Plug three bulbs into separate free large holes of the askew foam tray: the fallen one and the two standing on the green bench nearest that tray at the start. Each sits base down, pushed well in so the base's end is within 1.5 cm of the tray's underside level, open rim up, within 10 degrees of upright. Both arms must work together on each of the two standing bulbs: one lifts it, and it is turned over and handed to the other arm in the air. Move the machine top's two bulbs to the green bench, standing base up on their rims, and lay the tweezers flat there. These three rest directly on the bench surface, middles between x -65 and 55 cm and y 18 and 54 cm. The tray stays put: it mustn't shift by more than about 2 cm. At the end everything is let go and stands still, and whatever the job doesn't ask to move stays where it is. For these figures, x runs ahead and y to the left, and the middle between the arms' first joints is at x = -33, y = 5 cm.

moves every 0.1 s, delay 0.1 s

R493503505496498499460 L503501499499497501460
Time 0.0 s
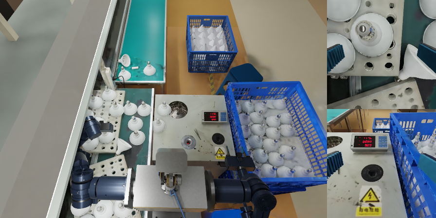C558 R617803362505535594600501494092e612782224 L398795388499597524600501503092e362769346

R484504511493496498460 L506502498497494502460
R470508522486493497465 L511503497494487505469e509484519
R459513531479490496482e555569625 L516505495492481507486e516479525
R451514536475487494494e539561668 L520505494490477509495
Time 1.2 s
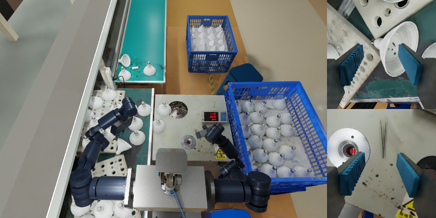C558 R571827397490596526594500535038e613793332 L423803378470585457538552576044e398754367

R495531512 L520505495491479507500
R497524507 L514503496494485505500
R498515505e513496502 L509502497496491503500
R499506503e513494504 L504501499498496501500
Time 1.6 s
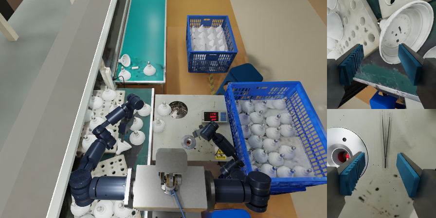C558 R567838400490596525593501536038e614792333 L429805376475577442515563577044e406751368

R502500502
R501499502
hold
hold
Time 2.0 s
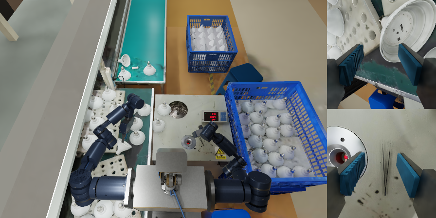C558 R569838401490596525594500535038e616791334 L430805376475577441515563576044e407751368

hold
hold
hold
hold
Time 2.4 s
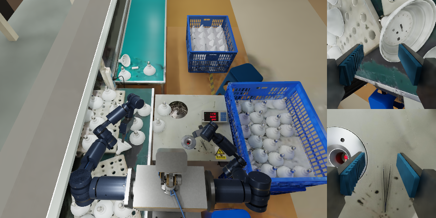C558 R568838401490596525594500535038e616791334 L430805376475577442515563577044e407751368

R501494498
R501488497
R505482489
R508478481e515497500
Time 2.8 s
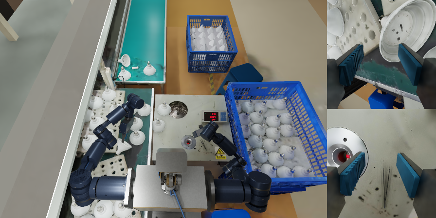C558 R569833399490596526593500536038e618791333 L430805376475577442515563577044e407751368

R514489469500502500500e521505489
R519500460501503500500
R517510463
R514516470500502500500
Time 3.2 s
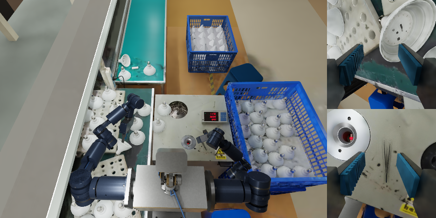C558 R575831384490596527594500533038e624794327 L430805376475577442515563577044e407751368

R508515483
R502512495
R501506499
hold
